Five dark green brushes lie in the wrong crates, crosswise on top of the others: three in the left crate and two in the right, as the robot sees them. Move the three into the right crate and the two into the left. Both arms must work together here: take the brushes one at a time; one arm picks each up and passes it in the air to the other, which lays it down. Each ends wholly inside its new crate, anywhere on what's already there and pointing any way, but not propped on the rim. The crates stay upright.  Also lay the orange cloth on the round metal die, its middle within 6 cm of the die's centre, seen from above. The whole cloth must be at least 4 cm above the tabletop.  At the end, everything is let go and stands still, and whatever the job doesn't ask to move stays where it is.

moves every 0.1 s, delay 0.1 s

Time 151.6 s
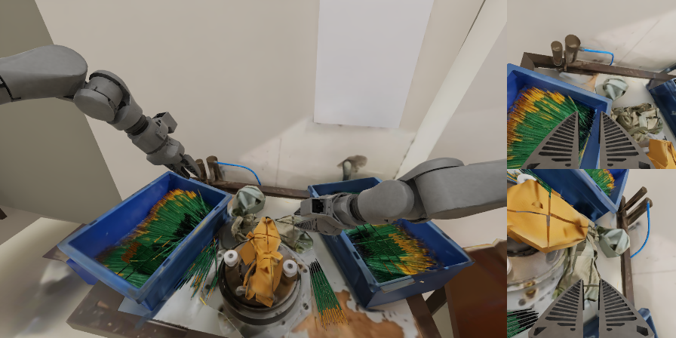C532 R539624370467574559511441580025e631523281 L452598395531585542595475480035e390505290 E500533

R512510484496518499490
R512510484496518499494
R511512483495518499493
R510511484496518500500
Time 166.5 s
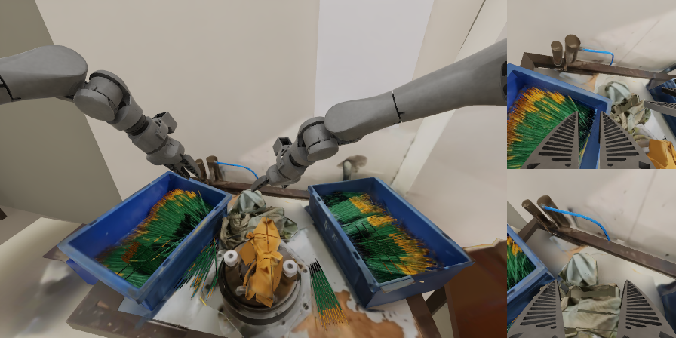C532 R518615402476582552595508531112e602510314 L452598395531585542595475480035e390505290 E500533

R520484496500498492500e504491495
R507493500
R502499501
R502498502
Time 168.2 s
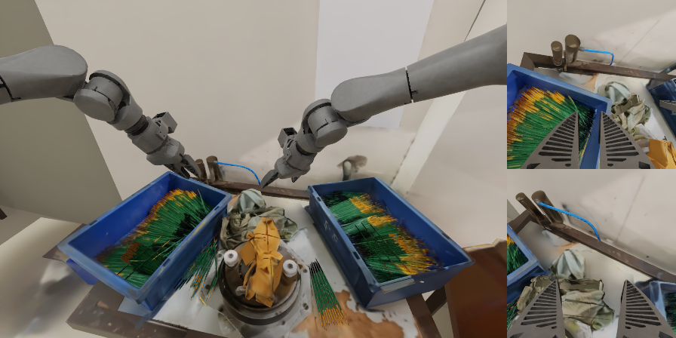C532 R525609401483584551594499533110e603505312 L452598395531585542595475480035e390505290 E500533

hold
hold
hold
hold
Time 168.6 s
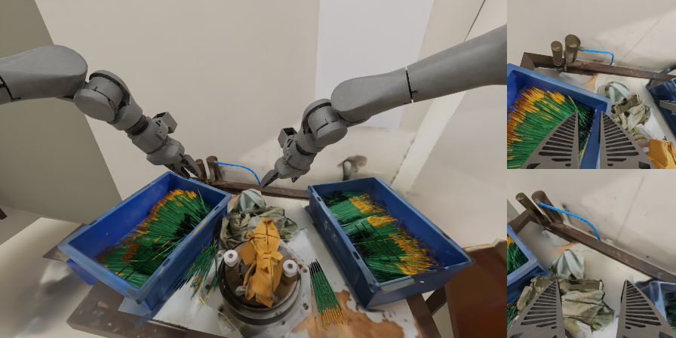C532 R525609401483584551594499533110e603505312 L452598395531585542595475480035e390505290 E500533

done
